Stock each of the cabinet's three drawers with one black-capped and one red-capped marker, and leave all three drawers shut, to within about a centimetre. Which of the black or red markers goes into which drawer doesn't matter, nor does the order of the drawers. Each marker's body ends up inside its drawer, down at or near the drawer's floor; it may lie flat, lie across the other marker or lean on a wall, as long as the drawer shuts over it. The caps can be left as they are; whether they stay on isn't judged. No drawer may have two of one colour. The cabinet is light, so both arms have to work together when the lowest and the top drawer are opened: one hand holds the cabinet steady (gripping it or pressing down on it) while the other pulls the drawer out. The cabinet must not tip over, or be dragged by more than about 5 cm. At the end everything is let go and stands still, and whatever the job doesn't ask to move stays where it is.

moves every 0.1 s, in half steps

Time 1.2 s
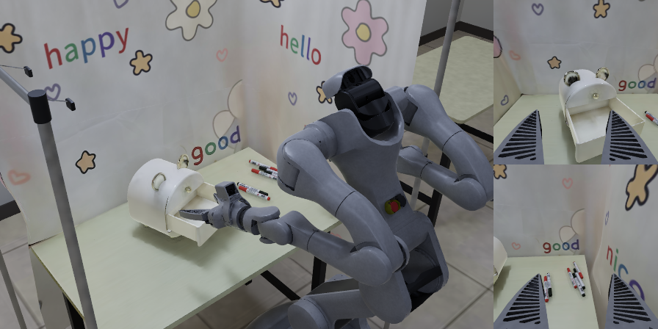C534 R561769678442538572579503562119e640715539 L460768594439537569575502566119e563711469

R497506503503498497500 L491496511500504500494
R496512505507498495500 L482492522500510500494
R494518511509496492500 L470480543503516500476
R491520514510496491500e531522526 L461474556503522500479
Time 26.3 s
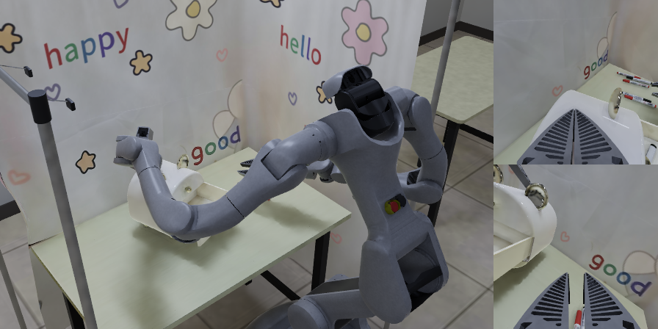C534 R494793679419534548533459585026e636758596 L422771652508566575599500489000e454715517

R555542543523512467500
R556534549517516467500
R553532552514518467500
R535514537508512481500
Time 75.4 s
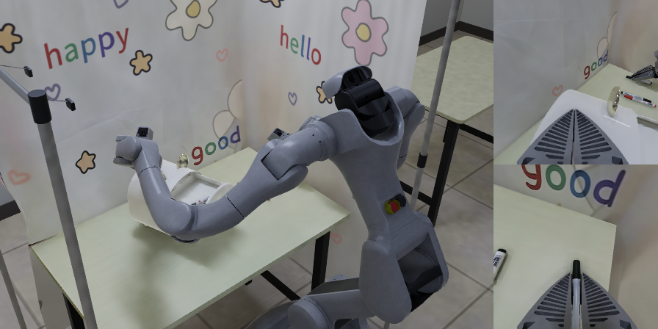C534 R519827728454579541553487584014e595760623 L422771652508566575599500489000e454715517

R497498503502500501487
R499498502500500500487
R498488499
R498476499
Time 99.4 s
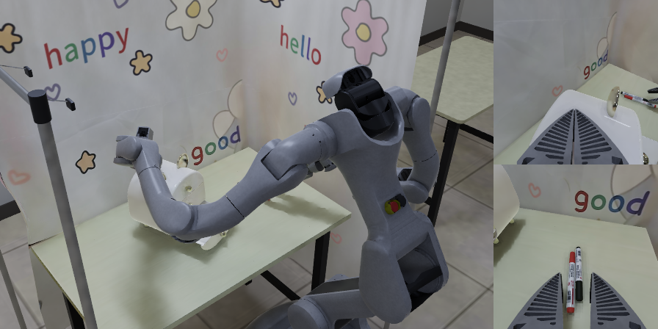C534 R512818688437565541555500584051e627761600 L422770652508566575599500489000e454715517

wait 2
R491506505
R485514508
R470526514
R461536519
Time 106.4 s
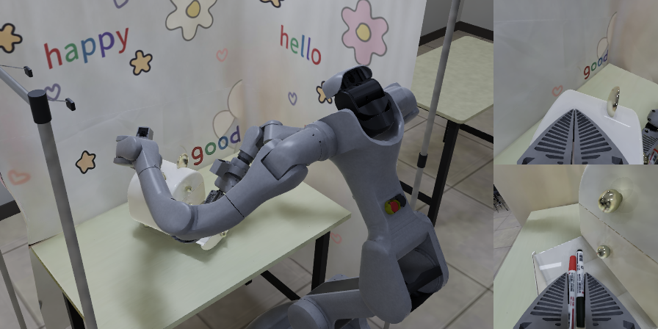C534 R460813629444566449443514581028e586749646 L422770652508566575599500489000e454715517

R498508496499494502490
R498506493499494502490
R497506495
R498508496
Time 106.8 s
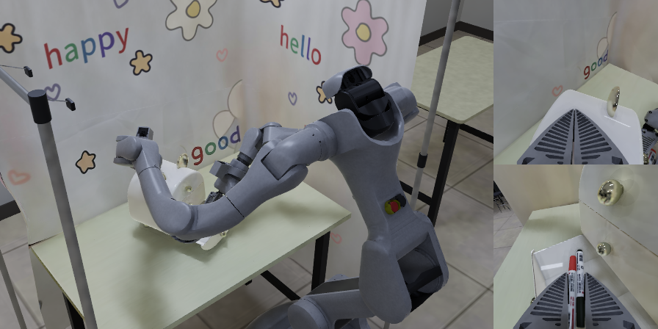C534 R460814629445565447442515580028e585749646 L422770652508566575599500489000e454715517

R499506494
R499502494500498500514
R499500494500498500511
R500500497500498500510
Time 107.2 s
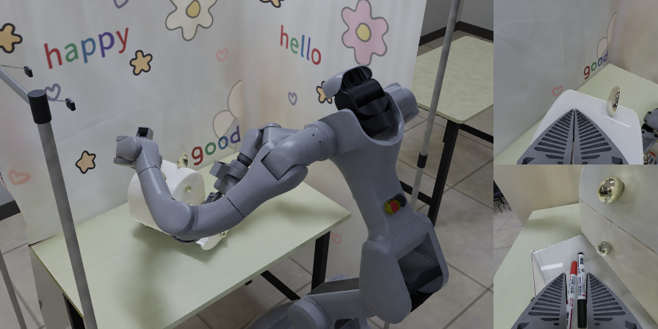C534 R460815629445565447441515580036e585749646 L422770652508566575599500489000e454715517

hold
R501500496
R500500497
hold
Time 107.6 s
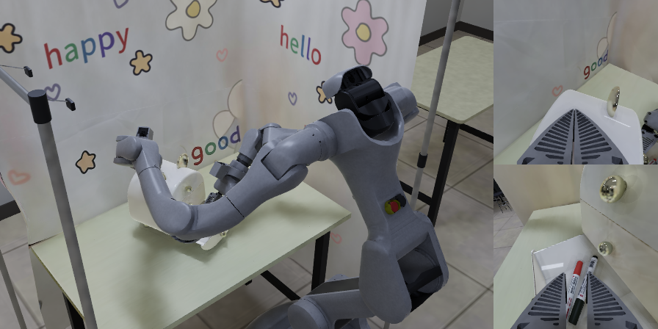C534 R460815629445565447441515579037e585749646 L422770652508566575599500489000e454715517

hold
hold
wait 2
R500486500499500502500
R500472497496502505500
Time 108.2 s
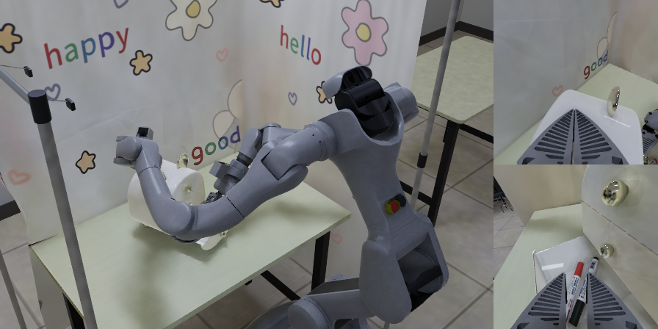C534 R459813628445564446440515579037e585749646 L422770652508566575599500489000e454715517

R503450490490510502500
R512444479484516497500
R523454467481524492500
R529468459479530488500
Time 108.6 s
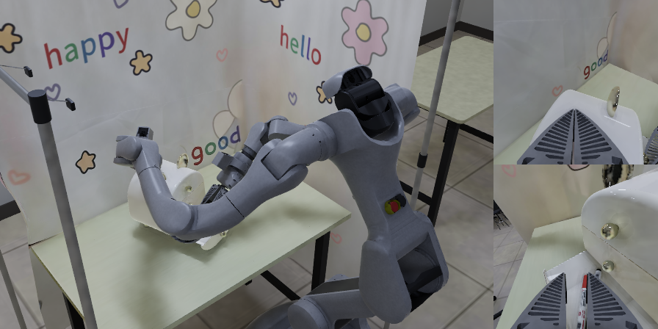C534 R461801625438559448452524584037e591752642 L422770652508566575599500489000e454715517

R545486449479532488500
R555494447482534490500
R566514446490536497500
R572526448496536499500
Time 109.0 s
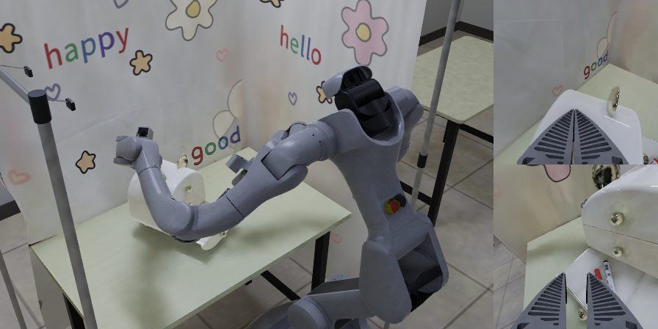C534 R470799617428557461475531592037e605760626 L422770652508566575599500489000e454715517

R574544458503534503500
R570556475512534505500
R547538484506522502500
R539540494512518502506 L500504497
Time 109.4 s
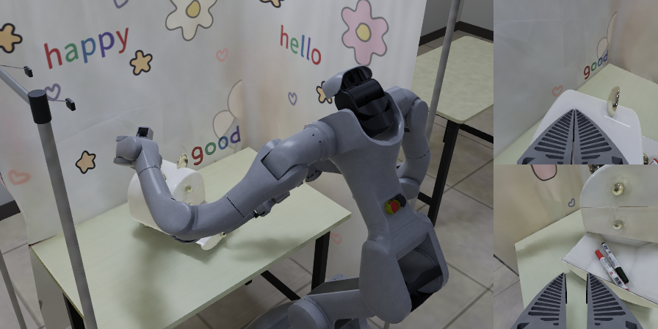C534 R480807613420556479493525597038e624762604 L422771652508566575599500489000e454715517

R534550515523526506506 L498508496
R529556503526524506500 L498506496
R519556508526520506500 L498504496
R496538517520514504500 L500504497
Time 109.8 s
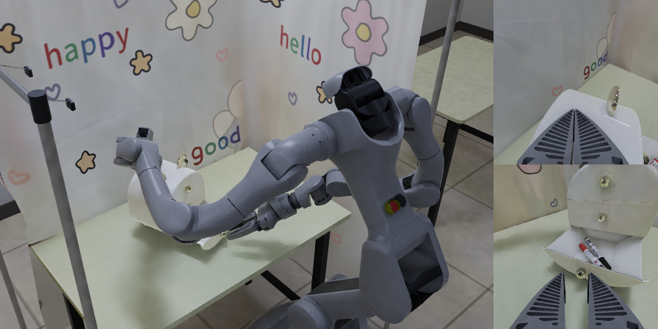C534 R483816616416553502507506600042e633758593 L422771652508566575599500489000e454716517

R479526522514510502500 L500504497
R455508535509506502500 L500504497
R441500542 L500504497
R458496532 L500504497
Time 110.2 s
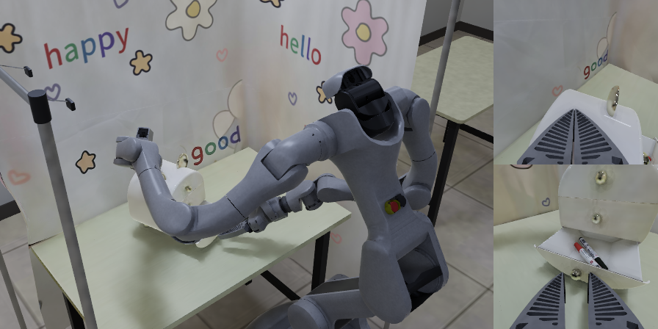C534 R475818622415552508510501599042e626760593 L422771652508566575599501489000e454716517

R459498528 L500504497
R449502533 L500504497
R448500535 L500504497
R443500534 L500504497
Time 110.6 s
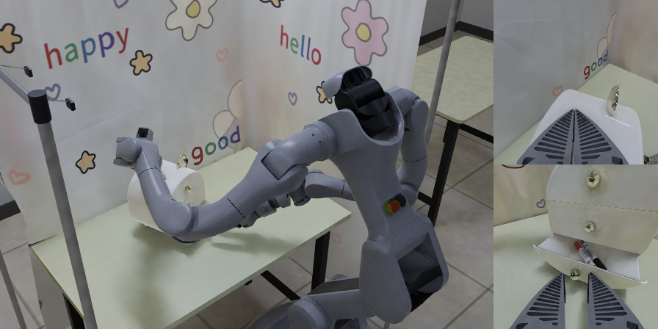C534 R465818628415552508510501599042e617762597 L422771652508566575599501489000e454716517

R439500535 L500504497
R449498530
R454498527 L500504497
R453500526
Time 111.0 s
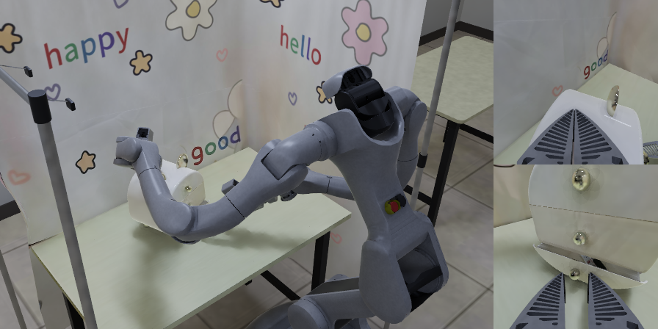C534 R455818634415552508510501599042e606763601 L422771652508566575599501489000e454716517

R466500519
R481498510
R501490498 L500488500498500499514
R513482490 L502472501498500499505
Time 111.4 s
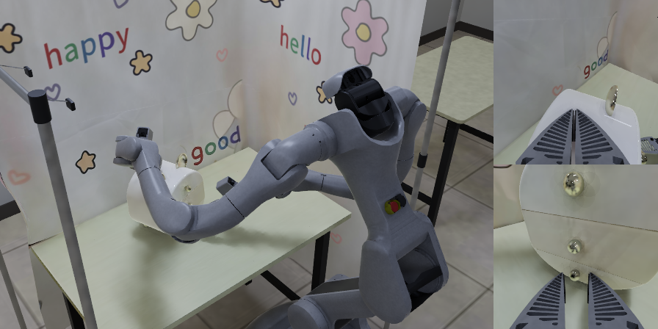C534 R451816636415552508510500599042e603763602 L421770651508566574599500489004e454715517

R536466478499500502510 L499440494500500500518
R557454469499500504510 L500418487503502500515
R565446468501502508525e577496457 L496408476502502501540
R568444471501502511521e582490454 L498408467500500500537
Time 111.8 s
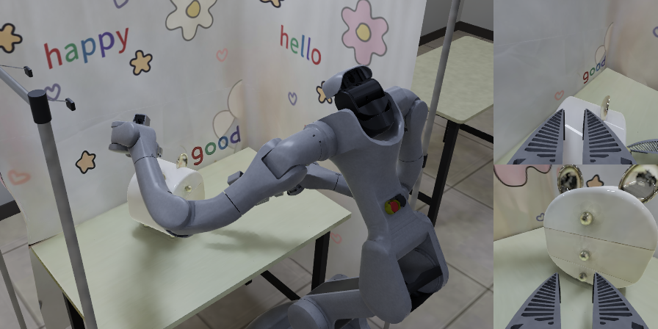C534 R460804630412547508510501600065e614763598 L421755647508566575599500489042e452709515

R553458474501500508519 L498428475500500500535
R538474485501502506511 L498454483500500500520
R521490497500502503506 L501474493500500500509
R511500506 L504488498
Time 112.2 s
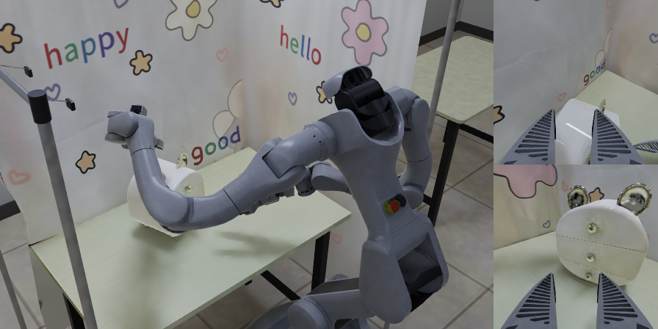C534 R466799626410543508509502600079e622761594 L420747644507566574599500490069e452705513

R507502511 L507494501
R505500509 L506496502
R504500508 L504496501
R504502508 L504496501
R503502505 L503498500
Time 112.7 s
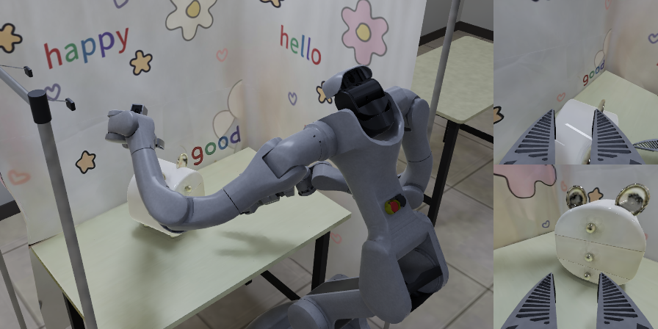C534 R466799626410543508510502600079e622761594 L421747644508566574599500489069e452705513

R502502504
hold
hold
hold
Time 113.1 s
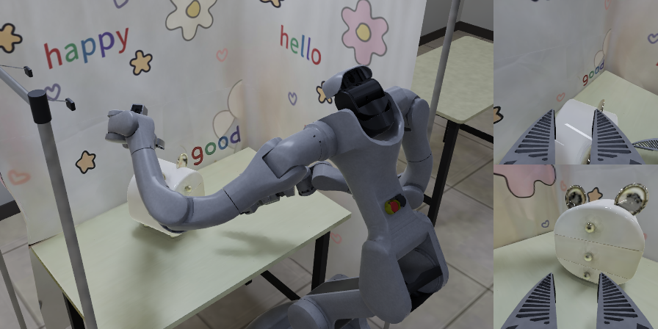C534 R467800627410543508510501599079e622761594 L421747644508566574599500489069e452705513

hold
hold
hold
hold
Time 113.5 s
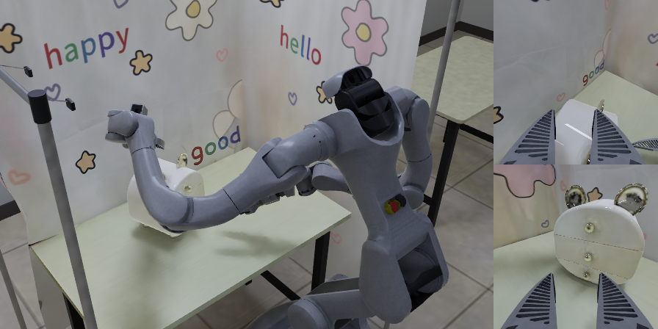C534 R467800627410543509510501599079e622761594 L421747644508566574599500489069e452705513

hold
hold
hold
hold
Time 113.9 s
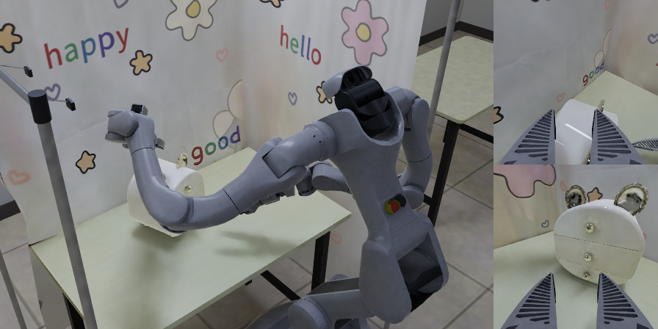C534 R467800627410543509510501599079e622761594 L421747644508566574599500489069e452705513

done
